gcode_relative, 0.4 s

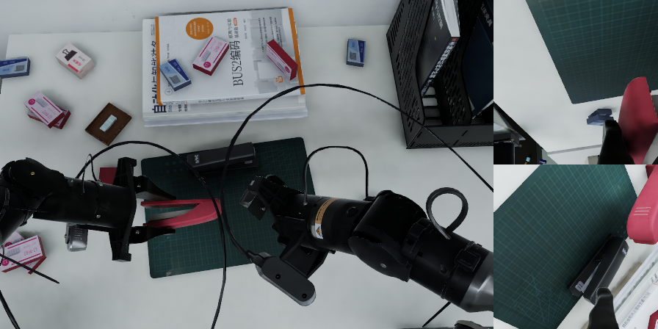R 196 -43 201, 36 50 -79, 40 68 61, 56. L 219 101 124, 6 -66 -75, 99 -4 11, 41. Camera -3 -10 854, 38 -2 -93, -3 -100 0

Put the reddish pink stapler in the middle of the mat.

T1 G91 G1 X0.0 Y0.0 Z0.0 A0.0 B0.0 C0.0 S54.3
T2 G91 G1 X-4.2 Y-8.7 Z1.8 A-2.7 B6.4 C5.7 S30.1
